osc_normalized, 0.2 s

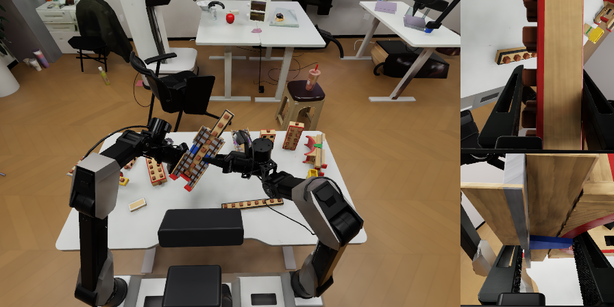R 324 -6 273, 29 96 -4, 75 -25 -60, 39. L 373 55 170, 12 -71 -69, 43 -59 68, 43. Camera -86 -54 804, 62 -4 -78, -4 -100 1

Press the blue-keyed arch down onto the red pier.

[-0.026, 0.019, 0.029, 0.016, -0.011, 0.044, 1.00, 0.024, 0.006, -0.017, 0.011, -0.006, -0.007, 1.00]
